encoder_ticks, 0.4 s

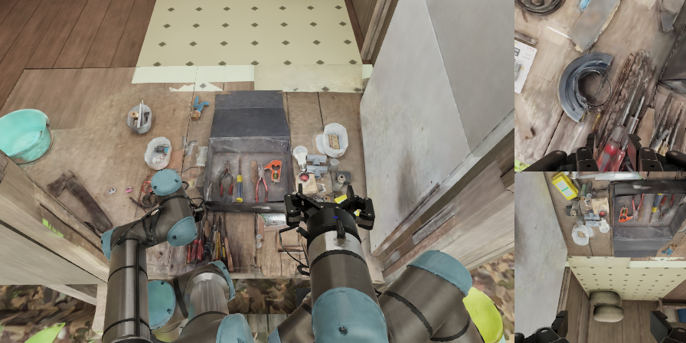R joints 129 -150 112 -102 -128 24, 146 -164 566, 86 -10 -50, 9 100 -5, 87. L joints -68 -60 -148 -62 90 -182, 267 206 86, 0 0 -100, 41 -91 0, 38. Camera -145 -39 1086, 54 1 -84, 0 -100 -1
3513,339,3320,888,587,2321,87,1273,1366,365,1342,3074,-25,38

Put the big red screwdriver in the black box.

3513,339,3320,888,587,2321,87,1255,1256,338,1478,3074,-43,23
